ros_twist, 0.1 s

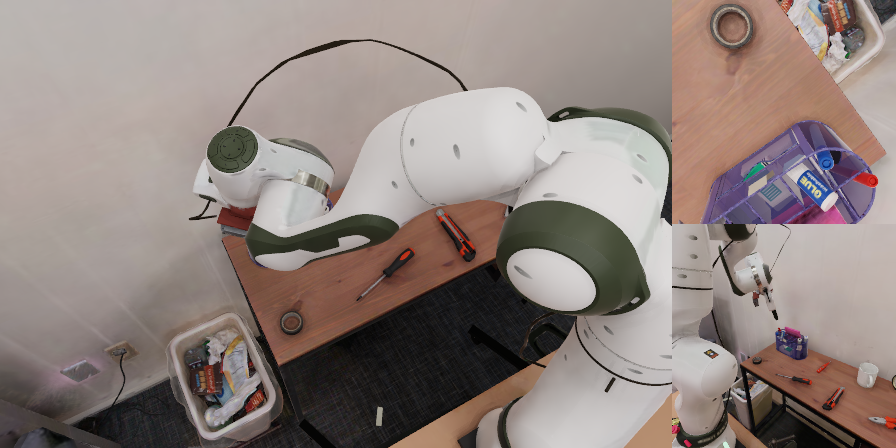R 571 241 231, 24 -11 -97, 67 74 8, 40. Camera 41 357 1031, 47 -25 -85, -47 -88 0

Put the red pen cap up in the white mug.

twist: {linear: {x: 0.053, y: 0.048, z: -0.020}, angular: {x: -0.23, y: 0.01, z: 0.66}}
gripper: {position: 0.035}
